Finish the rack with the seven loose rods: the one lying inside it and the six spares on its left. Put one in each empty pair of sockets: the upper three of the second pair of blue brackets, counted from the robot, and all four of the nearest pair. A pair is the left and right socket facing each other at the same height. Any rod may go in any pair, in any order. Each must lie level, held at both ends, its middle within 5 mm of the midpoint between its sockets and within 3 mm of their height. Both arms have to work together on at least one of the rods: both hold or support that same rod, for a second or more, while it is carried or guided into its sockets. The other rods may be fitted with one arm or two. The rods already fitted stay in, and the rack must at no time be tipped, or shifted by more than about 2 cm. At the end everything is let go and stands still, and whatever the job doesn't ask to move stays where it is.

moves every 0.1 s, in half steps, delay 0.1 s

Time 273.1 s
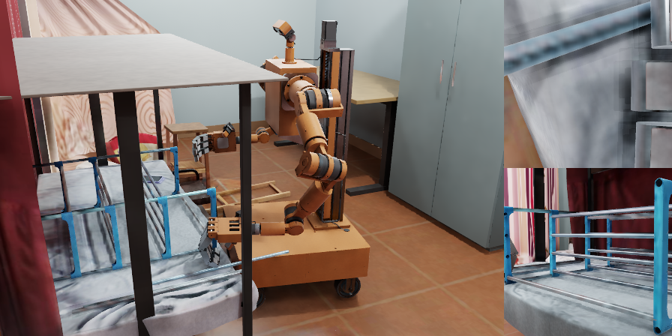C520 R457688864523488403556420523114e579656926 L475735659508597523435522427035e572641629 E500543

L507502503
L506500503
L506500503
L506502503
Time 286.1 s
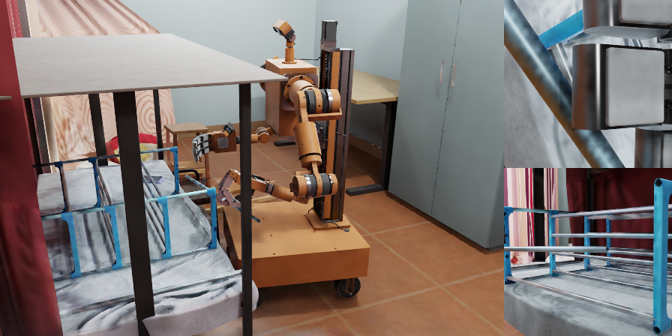C520 R457688864523488403556420523114e579656926 L479711709475596486436473428000e568661646 E500543

L426540513508516479500e443482479
L412540516509518473500e429476475
L413530520513520472500e429468475
L432516518515518474500e441468477
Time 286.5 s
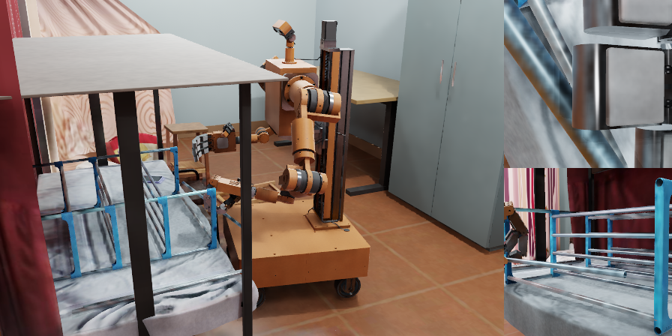C520 R457688863523488403556420523114e579656926 L464719712490599495425489435000e558658642 E500543

L459504511509510483500e464476485
L485500503503504494500e485492495
hold
hold
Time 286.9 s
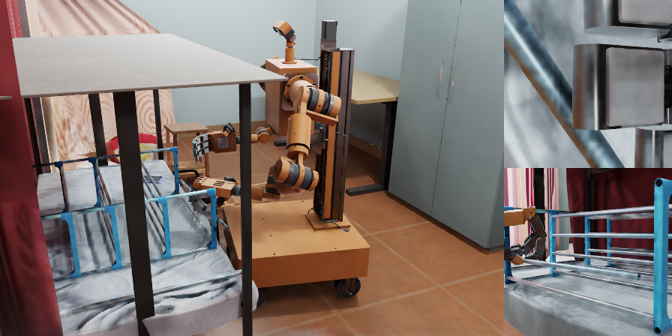C520 R457688864523488403556420523114e579656926 L456719714500600501420500440000e550653639 E500543

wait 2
L496500501
L489500502
L489500502
L490502500
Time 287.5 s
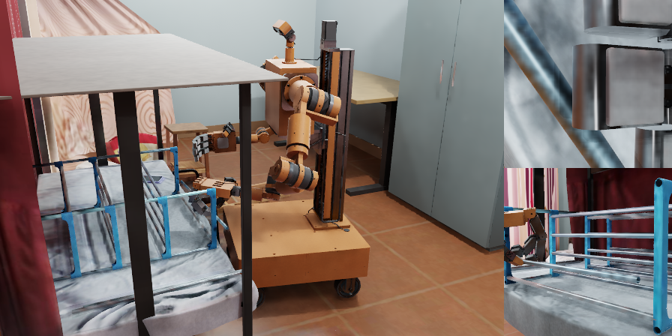C520 R457688864523488403556420523114e579656926 L455720714500600501420501440000e550653639 E500543

L492502501
L494500501
L492500501
L494500501
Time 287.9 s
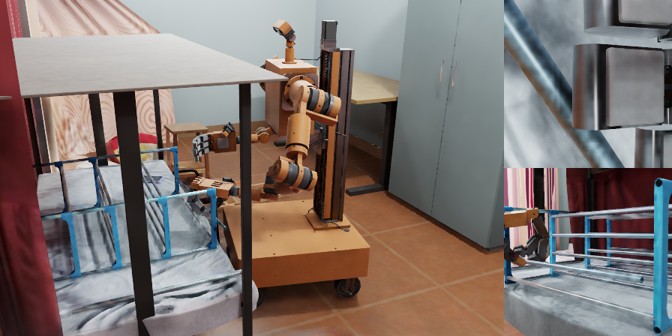C520 R457688864523488403556420523114e579656926 L454720714500600501420501440000e549654639 E500543

L495500503
L495500503
L497500504
L497500506
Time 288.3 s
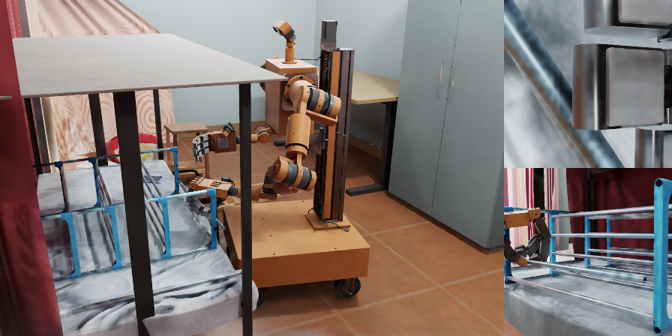C520 R457688864523488403556420523114e579656926 L453720714500600501420501440000e548654640 E500543

L497500506
L497500504
L497498504
L497500504
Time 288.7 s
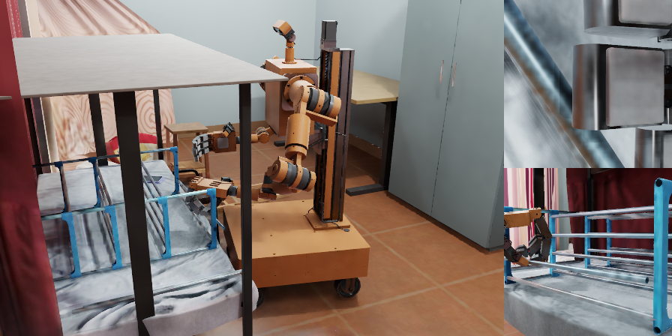C520 R457688864523488403556420523114e579656926 L452720715500600501420501440000e548654640 E500543

L497500504e488496500
L497500506e488496500
L495500505
hold
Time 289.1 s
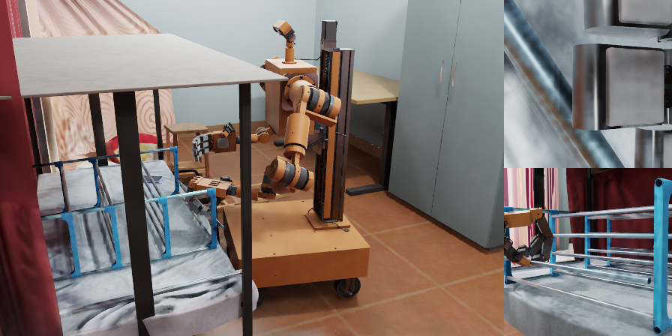C520 R457688864523488403556420523114e579656926 L451720716500600501420501440000e546654641 E500543

hold
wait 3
L500492502500502500500
L499486504
L499490504
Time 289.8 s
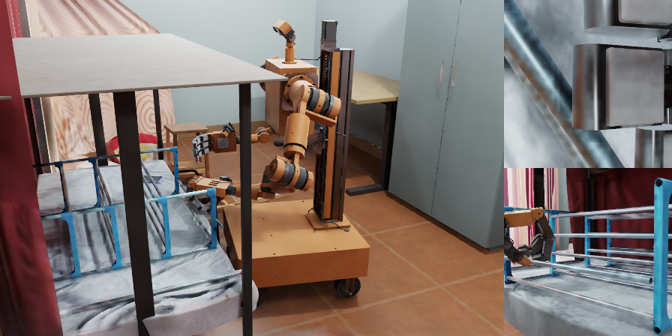C520 R457688864523488403556420523114e579656926 L451719717500600501420501440000e546654641 E500543

L500498502
L497500504
L497500504
L497500504
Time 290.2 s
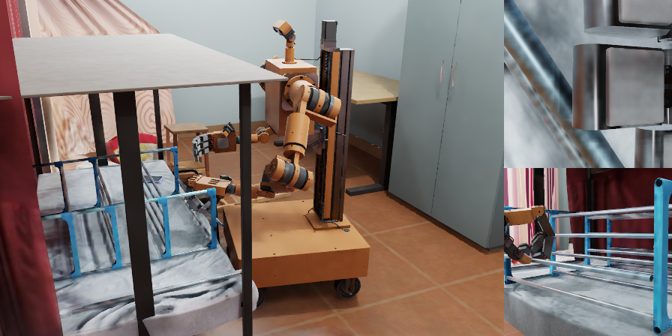C520 R457688864523488403556420523114e579656926 L451719717500600501420500441000e546654641 E500543

L497500504
L497500504
hold
hold
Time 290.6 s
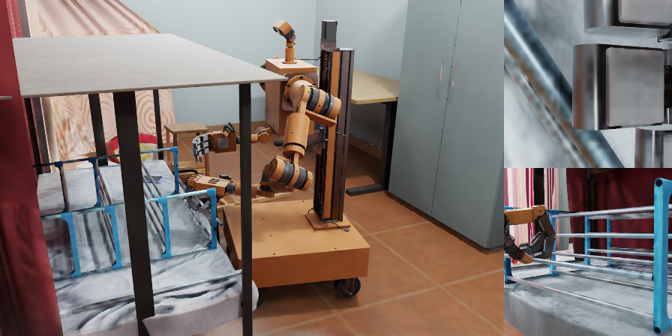C520 R457688864523488403556420523114e579656926 L450718718500600501420501441000e545654641 E500543

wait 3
L497500504
L497500504
L497500504
L497500504
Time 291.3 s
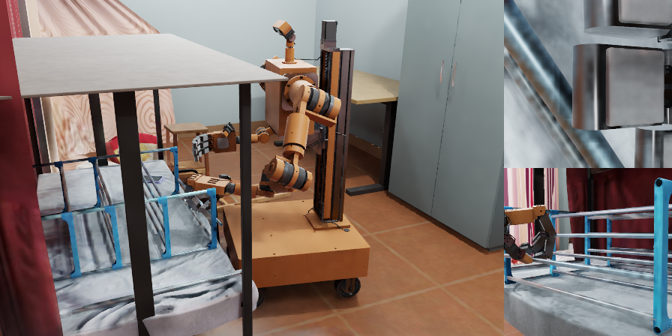C520 R457688864523488403556420523114e579656926 L450718718500600501420501441000e545655641 E500543

L497500504
L497500504500502500500
L497502504
L497500504
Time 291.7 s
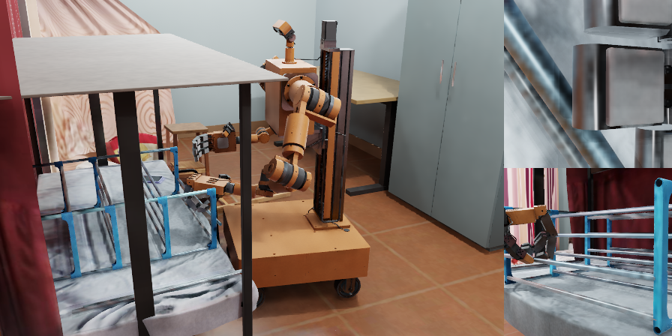C520 R457688864523488403556420523114e579656926 L449719719500600501419501441000e544655642 E500543

hold
hold
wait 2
L497502504
L495504505502500500500
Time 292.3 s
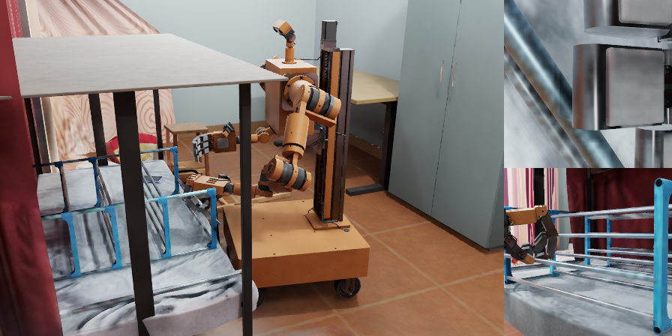C520 R457688864523488403556420523114e579656926 L449719719500600501419501441000e544655642 E500543

L495504507
L495504507
L495502505502502502500
L495502505
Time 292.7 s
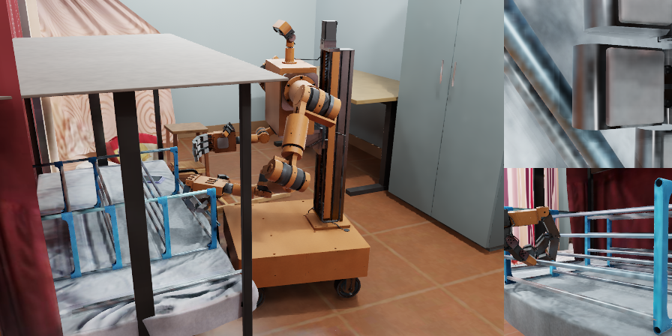C520 R457688864523488403556420523114e579656926 L448719721500600502419501442000e543656643 E500543

L495502503
L496500501
L496500499
L496500499500502500500
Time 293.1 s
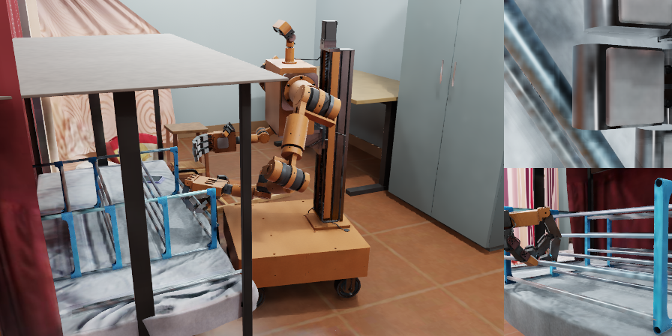C520 R457688864523488403556420523114e579656926 L447720721499600502419501442000e543656644 E500543

L496500499
L494500497
L494500497500502500500
L496500499
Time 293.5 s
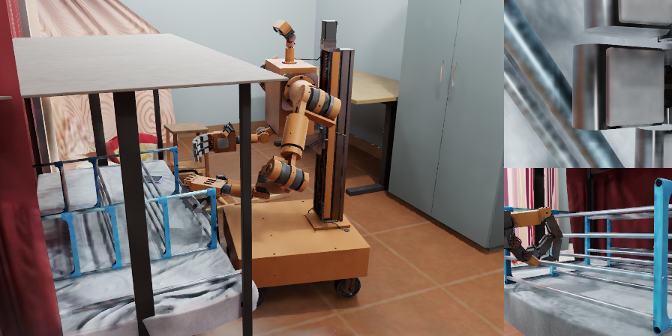C520 R457688864523488403556420523114e579656926 L446720722499600503418501443000e542656644 E500543

L494498499
L494498499500502500500
hold
L498500498
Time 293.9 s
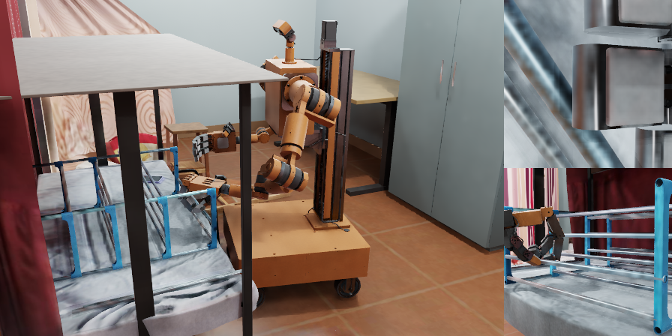C520 R457688864523488403556420523114e579656926 L445720721499600503417501444000e542656643 E500543

L497500495
L496500497
hold
hold
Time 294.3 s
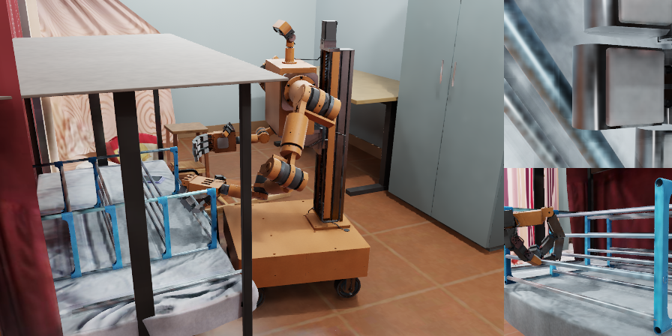C520 R457688864523488403556420523114e579656926 L444720721499600503417501444000e542655643 E500543

hold
hold
L500502498
L501502496500502500500
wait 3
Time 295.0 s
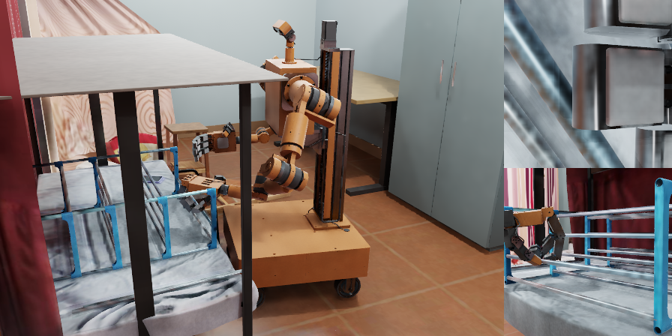C520 R457688864523488403556420523114e579656926 L444720720499600503417501445000e542655643 E500543

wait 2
L500502498
hold
L503502496
L503500496
L501500494
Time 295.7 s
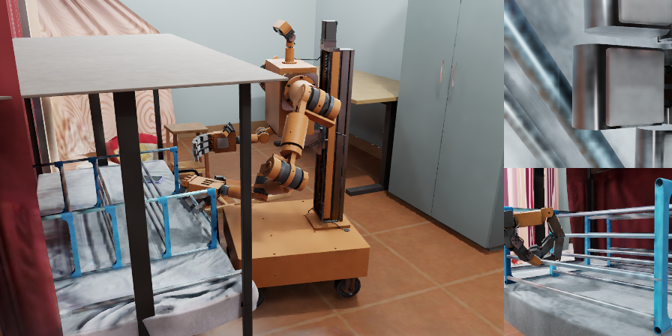C520 R457688864523488403556420523114e579656926 L444720720499600503417501445000e542655643 E500543

L501502494
L501502494
L503500496
L503500496
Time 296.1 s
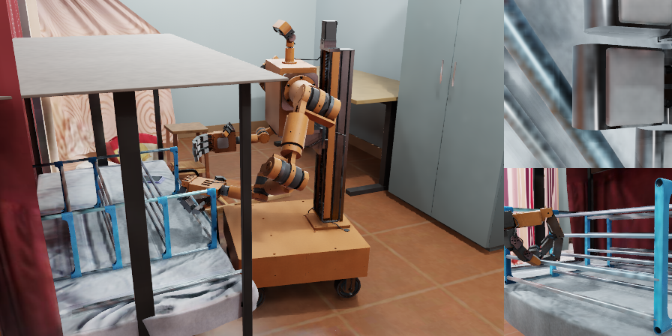C520 R457688864523488403556420523114e579656926 L445720719499600503416501445000e542654642 E500543

hold
hold
hold
hold
L500500500502500500514
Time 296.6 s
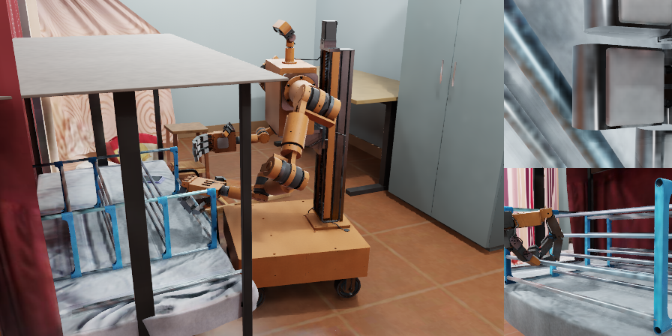C520 R457688864523488403556420523114e579656926 L445720719499600503416501445000e542654642 E500543

L500500500502500500508
hold
hold
hold
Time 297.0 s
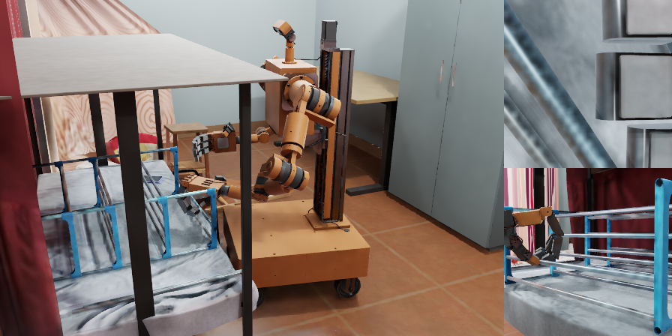C520 R457688864523488403556420523114e579656926 L444719719498600504417501445008e542654642 E500543

hold
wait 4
L500500500500500500507
L500500500500500500507
hold
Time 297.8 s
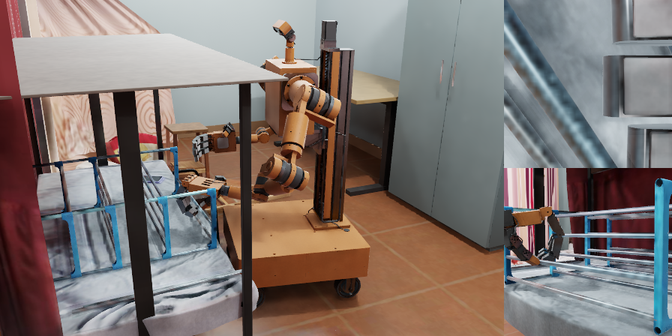C520 R457688864523488403556420523114e579656926 L445719719498600504417501445013e542654642 E500543

hold
hold
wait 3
L500500500500500500507
L500500500500500500507
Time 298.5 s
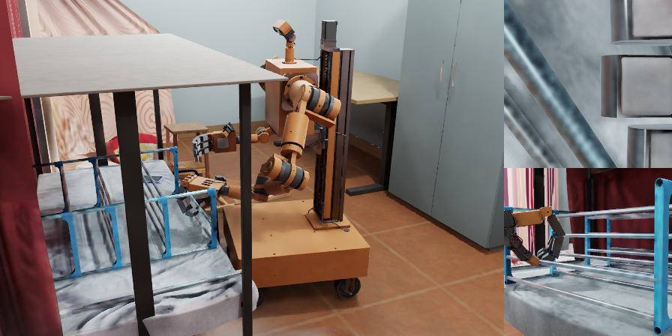C520 R457688864523488403556420523114e579656926 L445719719498600504417501445016e542654642 E500543

hold
hold
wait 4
L500500500500500500508
L500500500500500500508
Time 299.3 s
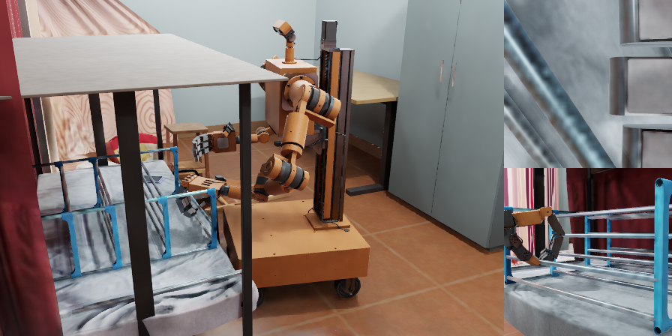C520 R457688864523488403556420523114e579656926 L445719719498600504417501445022e542654642 E500543

hold
hold
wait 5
L500500500500500500524
L500500500500500500524
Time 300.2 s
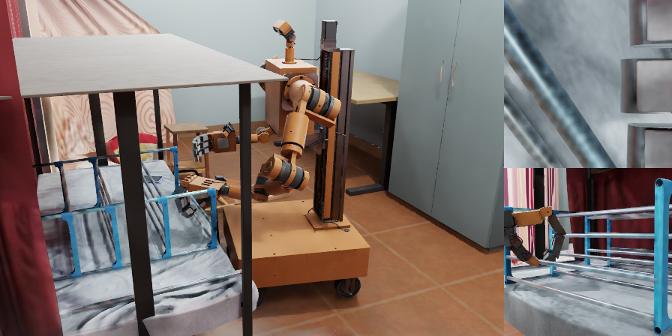C520 R457688864523488403556420523114e579656926 L445719719498600504417501445035e542654642 E500543

L500500500500500500505
hold
hold
hold
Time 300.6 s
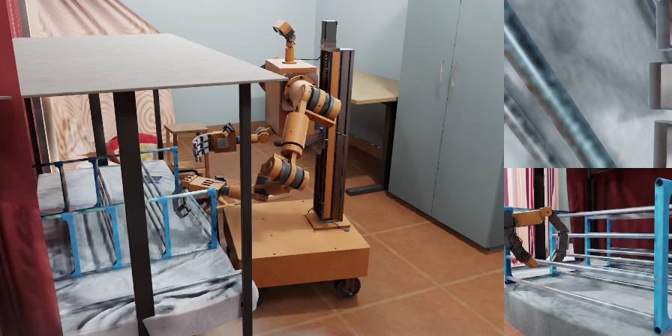C520 R457688864523488403556420523114e579656926 L445719719498600504417501445049e542654642 E500543

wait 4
L500492500
L500482498
L500474498
L500472500
L500464498
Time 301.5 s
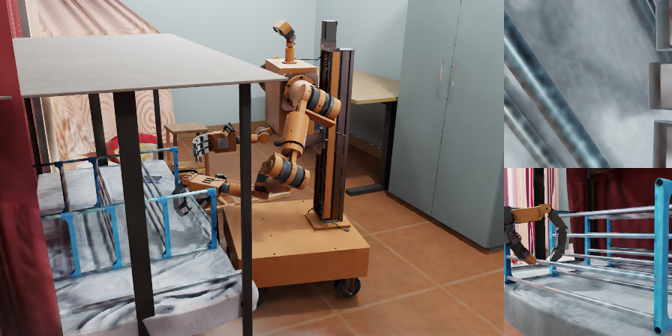C520 R457688864523488403556420523114e579656926 L445716718499600504417501445049e542652640 E500543

L502456498
L484432507
L467414512
L463406515500500500487
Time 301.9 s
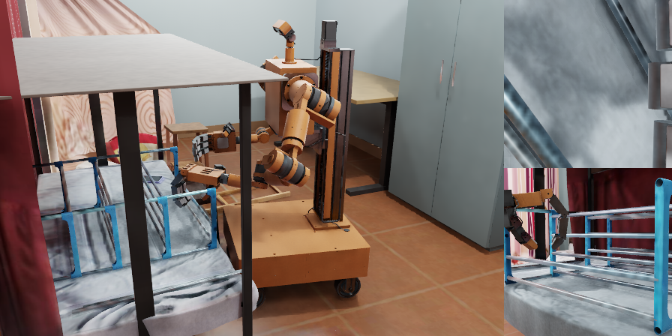C520 R457688863523488403556420523114e579656926 L443704719499600503417501445049e541647637 E500543

L463408515500500500487
L478444510e469468492
L495484503e485482495
hold
